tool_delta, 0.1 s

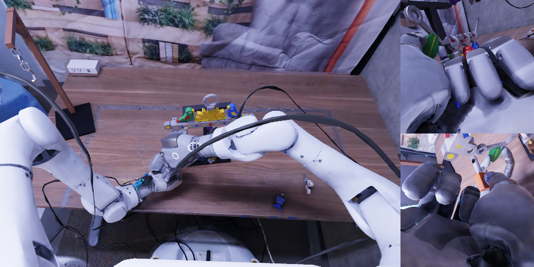R -70 671 418, -11 67 73, 99 5 11, 11, tips -45 -155 235, -43 -173 236, -19 -135 143, 4 -133 146, 21 -137 140. L -75 739 481, 56 -64 53, 72 69 7, 21, tips -78 151 215, -80 184 217, -35 141 113, -14 141 110, 7 145 107. Camera 881, 0 81 58, 100 0 0

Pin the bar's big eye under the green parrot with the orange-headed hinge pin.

R500500500500500500489t500501500i500500500m500500500r500500500 L501497502500500499479t500499500i500501500r500500500l500500500
